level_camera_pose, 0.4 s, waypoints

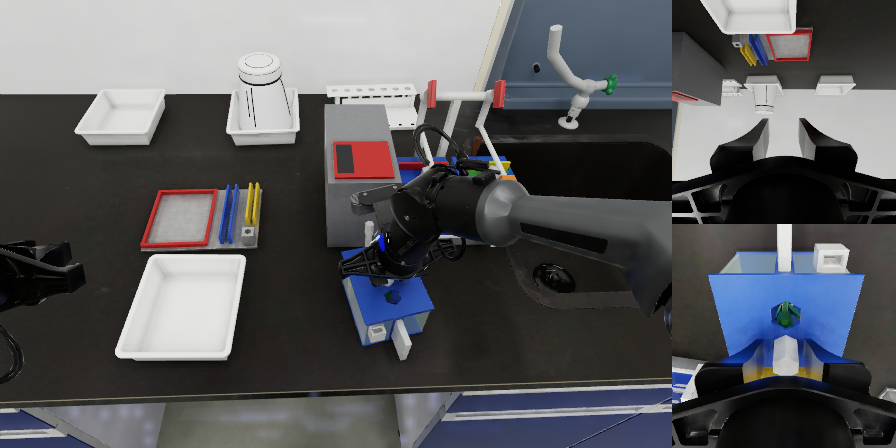R 93 504 336, -5 97 22, -97 1 -25, 35. L -296 334 244, 5 54 84, -100 3 4, 30. Camera 604, 2 75 66, 100 -3 0
R523626334495597522403501475035 L426584311505554584400503504030

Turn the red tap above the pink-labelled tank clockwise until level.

R526616333494597524403500476035 L426583311505554584400503504030
